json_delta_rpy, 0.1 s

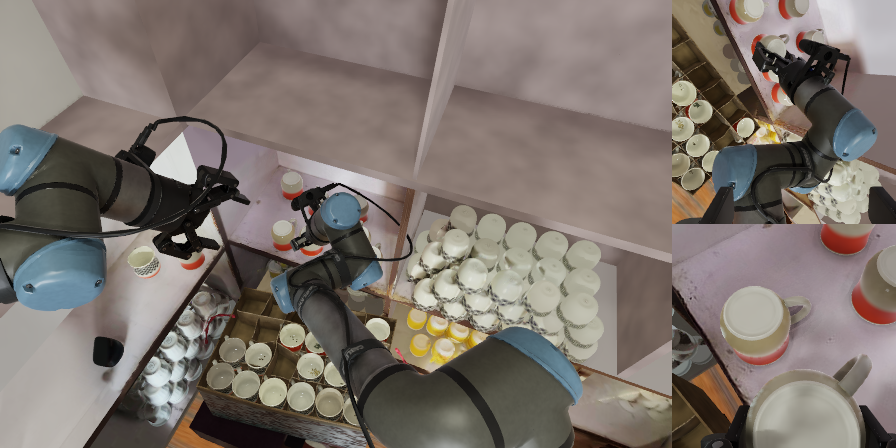R 696 243 97, 34 37 -86, 77 -64 2, 69. L 439 272 461, 50 -39 -77, 67 -39 63, 87. Camera 80 -20 1002, 59 19 -78, 30 -95 0

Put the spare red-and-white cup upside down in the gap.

{"right": {"position": {"x": 1.3, "y": 0.6, "z": -1.5}, "rotation": {"roll": -0.6, "pitch": 0.6, "yaw": 0.3}, "grip": 0.50}, "left": {"grip": 1.00}}
